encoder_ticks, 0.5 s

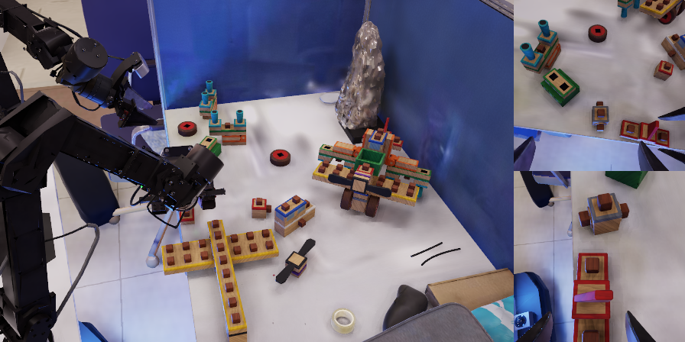R joints 22 101 53 -9 -32 -42, 325 -62 52, 19 68 -71, 96 -27 0, 54. L joints -51 78 59 -27 -37 -36, 300 77 191, 77 -11 -62, -7 -99 8, 76. Camera 161 -819 740, 31 71 -63, 92 -40 0
2298,3193,2651,1950,1683,1572,54,1471,2940,2716,1745,1623,1642,76

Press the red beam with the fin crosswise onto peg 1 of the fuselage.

2324,3236,2652,2014,1700,1602,54,1471,2940,2716,1745,1623,1642,77
